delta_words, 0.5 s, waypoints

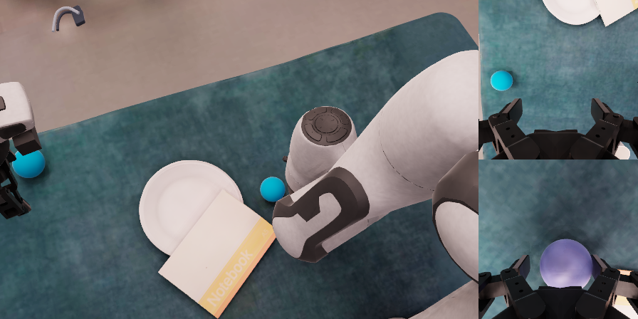R 122 956 348, 1 100 0, -47 0 -88, 74. L -338 725 300, 2 100 -2, 41 -2 -91, 85. Camera 988, 0 90 43, 100 0 0

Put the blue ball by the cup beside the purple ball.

R right 0 L left 77 down 142 away 130 tipaway 1 ccw 6 tipleft 1
